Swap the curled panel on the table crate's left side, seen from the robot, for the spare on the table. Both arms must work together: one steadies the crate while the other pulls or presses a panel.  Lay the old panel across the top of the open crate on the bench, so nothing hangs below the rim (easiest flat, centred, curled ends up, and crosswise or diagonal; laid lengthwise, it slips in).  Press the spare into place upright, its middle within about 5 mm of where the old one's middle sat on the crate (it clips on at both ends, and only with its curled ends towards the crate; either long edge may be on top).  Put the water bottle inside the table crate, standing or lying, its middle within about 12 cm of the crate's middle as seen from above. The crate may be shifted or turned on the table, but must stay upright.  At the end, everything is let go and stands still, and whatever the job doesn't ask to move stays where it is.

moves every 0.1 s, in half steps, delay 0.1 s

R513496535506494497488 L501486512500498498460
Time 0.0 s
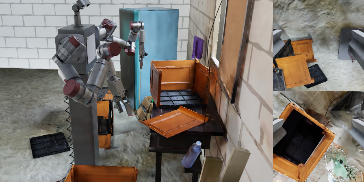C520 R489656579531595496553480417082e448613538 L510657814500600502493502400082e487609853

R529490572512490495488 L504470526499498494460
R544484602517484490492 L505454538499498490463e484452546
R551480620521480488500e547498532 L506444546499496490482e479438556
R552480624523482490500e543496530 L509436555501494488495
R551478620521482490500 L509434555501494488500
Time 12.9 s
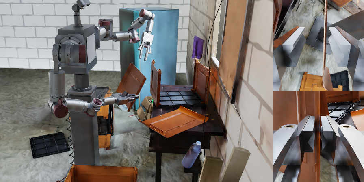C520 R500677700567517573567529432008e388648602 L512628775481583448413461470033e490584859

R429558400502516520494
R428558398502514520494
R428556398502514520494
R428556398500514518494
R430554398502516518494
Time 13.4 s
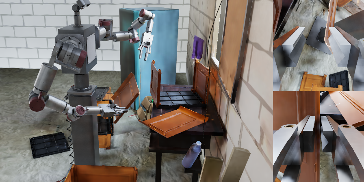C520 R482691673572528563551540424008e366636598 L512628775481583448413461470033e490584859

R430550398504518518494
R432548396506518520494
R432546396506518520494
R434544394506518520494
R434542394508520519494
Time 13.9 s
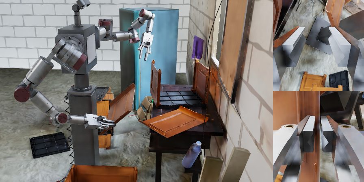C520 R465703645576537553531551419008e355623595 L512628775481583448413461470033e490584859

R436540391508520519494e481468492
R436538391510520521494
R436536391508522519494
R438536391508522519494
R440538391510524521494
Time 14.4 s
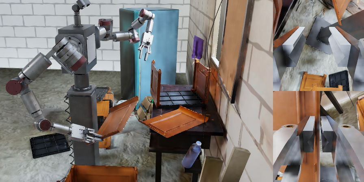C520 R448714617578548541503562421008e350616590 L512628775481583448413461470033e490584859

R442538389508524521494e497492494
R444540389508524521494e502498498
R442542393508524521494
R444542395508524523494
R448544390506524524494
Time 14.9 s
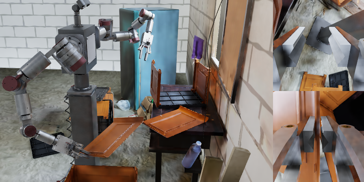C520 R433725587575561527471567431008e350614586 L512628775481583448413461470033e490584859

R448546390506524524494e512510477
R450548390506524524494e516514476
R452548392504524524494
R454548392506526526494
R459540405504520522494
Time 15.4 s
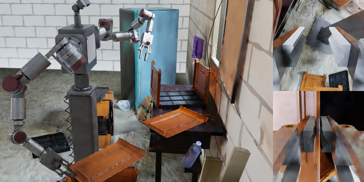C520 R418738558563576515439561449008e354616577 L512628775481583448413461470033e490584859

R466532419502516518494
R484518457501508508494
R499504488e508510499
hold
hold
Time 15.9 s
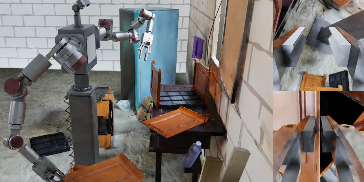C520 R412743544557582510429555456008e357618570 L512628775481583448413461470033e490584859

hold
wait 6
R498514500
R498526500500502500494
R502530500498504498494
R502532502
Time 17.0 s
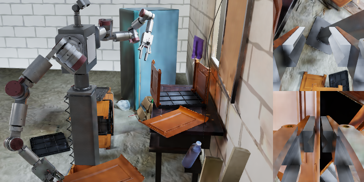C520 R411747544557582509429554456008e360621571 L512628775481583448413461470033e490584859

R502532502500504498494
R504530500
R506516501500502498528
R506504499500502498528
R500500498500500500520
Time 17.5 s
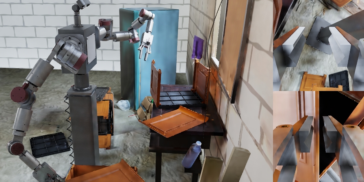C520 R412753545558581508429555457022e365628572 L512628775481583448413461470033e490584859

hold
hold
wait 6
R480470500
R462438498500498500500
R475424514492478499500
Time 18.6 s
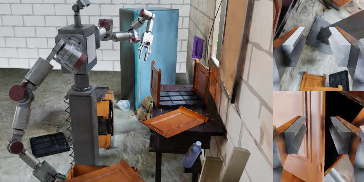C520 R411749545559580508430556456033e362625572 L512628775481583448413461470033e490584859

R507420530486462497500
R530436537486456499500
R544452542486454499500
R556466543486452497500
R560474545486452497500
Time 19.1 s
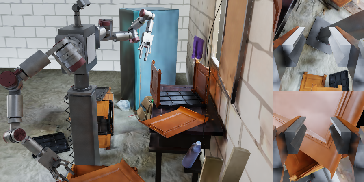C520 R418732553557580520452551429033e353609569 L512628775481583448413461470033e490584859

R565478546486452495500e511492469
R565482548486450495500e517500466
R569488550487452493500
R573490550487452491500
R575490551485452489500
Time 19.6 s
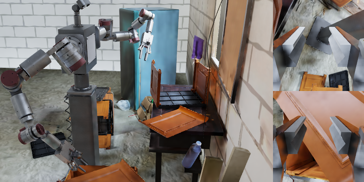C520 R435727567548581533492542410033e357607560 L512628775481583448413461470033e490584859

R577488551485452489500
R577486553485452487500
R577486551484452483500
R573486553484454483500
R573484555484454483500
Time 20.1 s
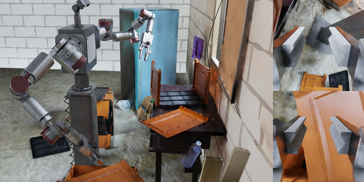C520 R452725580541581541532530410033e367611549 L512628775481583448413461470033e490584859

R571480556482454482500
R571480554482456482500
R565480556482456480500
R564478558482456478500
R560478559482458480500
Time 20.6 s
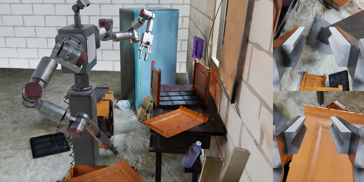C520 R471720597536582545572506431033e384619542 L512628775481583448413461470033e490584859

R560480559480458480500
R558480561478458478500
R556478561478460476500
R556476561476462476500
R556476565476464476500
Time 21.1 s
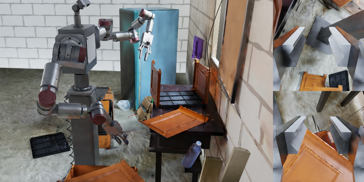C520 R484715612535584541592479465033e399630544 L512628775481583448413461470033e490584859

R559474569474464476500
R557472571474466474500
R559466575473468472500
R555464575472468475500
R554460579470470475500
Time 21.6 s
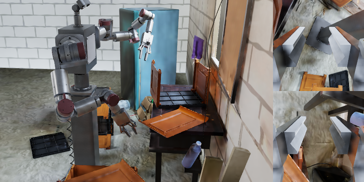C520 R498709630541586531589455504033e417642557 L512628775481583448413461470033e490584859

R552458580470472475500
R548456582468472475500e588520584
R542456581468472475500e586510588
R537460571472476477500
R530466560476480482500
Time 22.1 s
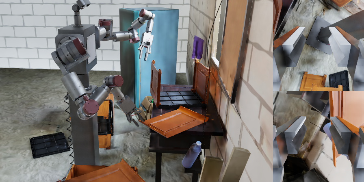C520 R509700648554582517572444542033e437649577 L512628775481583448413461470033e490584859

R515480535487488491500
R505492514
hold
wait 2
R507522505
R515546509
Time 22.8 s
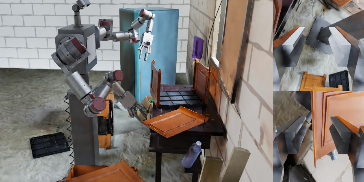C520 R513697655558580515565444551033e443649585 L512628775481583448413461470033e490584859

R515548513
R515544513
R515540515
R515538515
R509520511500502500467
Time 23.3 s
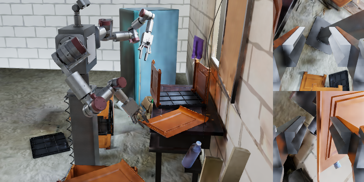C520 R517709657557581514565444551033e442650586 L512628775481583448413461470033e490584859

R502504504500502500467
R500500502500500500481
R500500500500500500494
R500500500500500500494
R500500500500500500494
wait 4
R493472491 L522490476498500498537
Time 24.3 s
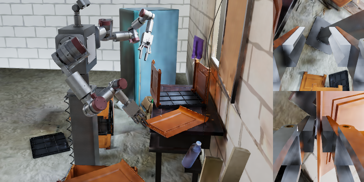C520 R517711658558581514566444551008e442650587 L512628775481583448413461470033e491584858

R488444481 L541478448496498496537
R473450446500504500494 L557474422495496494524
R458464415500508500494 L568474407495496492507
R446484391498512500494 L567480399497496490500
R441496383498512500494 L563484396499494490500
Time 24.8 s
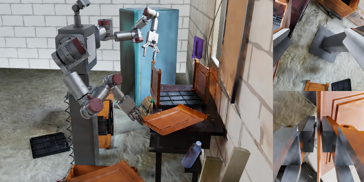C520 R510700646558581512568444548008e438648578 L525623759486582445412464468069e499581846

R437502379496510502494e446474398 L556486390501494488500
R437502379496510502494e444464399 L550486389503496486500
R441500379496510502494 L542486386503496486500
R438500377496512502494 L533484382505494484500e521478400
R436500377496512502494 L525484379504492480500e513480400
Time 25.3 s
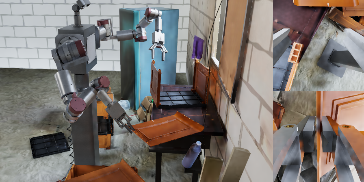C520 R494699616558581505573446541008e421640553 L540620730500584446411475461069e508574824

R436498377496510502494 L519486376504494478500
R434500378494510505494 L517488378500492476500
R421512381497516510494 L515490376497490472500
R433520406496518518493 L510502395493494472500
R449526428493520529494 L508510413490496475500
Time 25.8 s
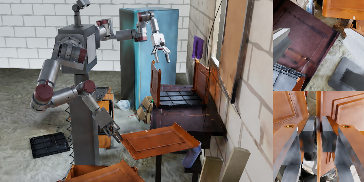C520 R478699586554584496580450533008e395623538 L546616698524581447412494452069e509570802

R486524477495520529494 L506512457495498488500
R512522517497518528494 L499506490
R527522548500516526494
R536520559500514524494
R536520559500512524494
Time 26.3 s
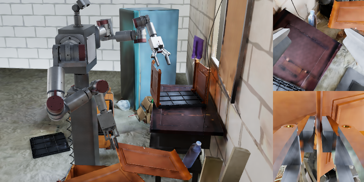C520 R474707583526595484595477521008e410638551 L547618690530577445413499451069e508572797

R536520561500512524494
R531520557498512524494
R529518556498512524494
R521508534501506512494
R511500515
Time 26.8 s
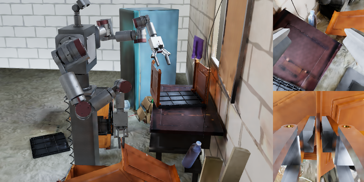C520 R481713596502598481599500510008e435648572 L547618690530577445413499451069e508572797

hold
hold
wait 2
R517504512496500500493
R536510525494498503493
R545510532496498500493
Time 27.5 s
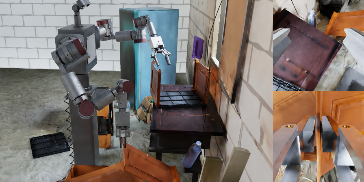C520 R483714598501598479600501510008e438648576 L547618690530577445413499451069e508572797

R547508532496498500493
R539506529496498500493
R534502525496500498493
R526500520
R522498518498500500493
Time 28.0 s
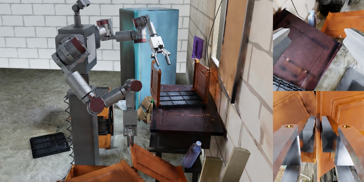C520 R493716604501597475599502511008e447646585 L547618690530577445413499451069e508572797

R518498520
R519498526498502498493
R511498535498506498493
R506498542500506500493
R504498544502506500493
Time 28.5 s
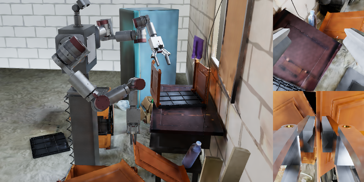C520 R497716610500596473600502508008e452645592 L547618690530577445413499451069e508572797

R504498544500506500493
R502500526
R503498510
hold
hold
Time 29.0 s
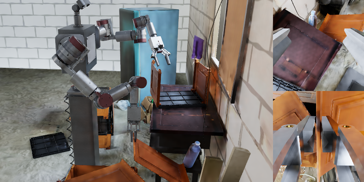C520 R497716618498596474600503504008e454644599 L547618690530577445413499451069e508572797

hold
R507500507500502498493
R513500513
R514498521502504500493
R514498525502506500493
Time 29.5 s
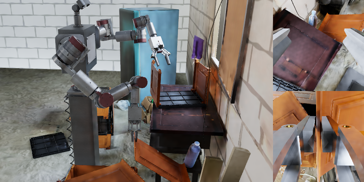C520 R499716619498596473600502503008e455643600 L547618690530577445413499451069e508572797

R515498527
R517498529500504498493
R517498529500506498493
R515498529
R510498517
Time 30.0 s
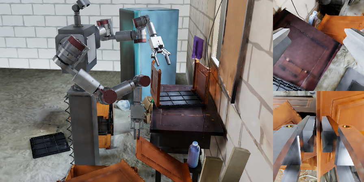C520 R502716626498596474600502498008e458641606 L547618690530577445413499451069e508572797

R505498508
hold
hold
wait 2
R474498482
R453494466
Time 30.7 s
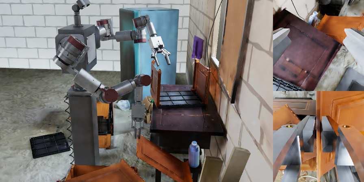C520 R503715627499597474600501498008e458641606 L547618690530577445413499451069e508572797

R449498430491496495493
R453498404485490489493
R459498385481486488493
R467498379477484486493
R482492391474484484493
